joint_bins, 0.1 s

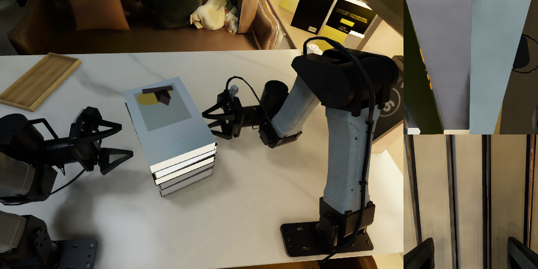R joints 16 125 38 86 -80 91, 292 -57 100, -10 99 0, -1 0 -100, 61. L joints 1 90 7 82 83 -90, 203 146 150, 13 -99 0, 4 0 100, 98. Camera -81 -2 567, 58 -7 -81, -8 -100 3

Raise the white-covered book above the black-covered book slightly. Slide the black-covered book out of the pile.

130 128 128 128 129 128 156 121 129 128 129 118 127 255
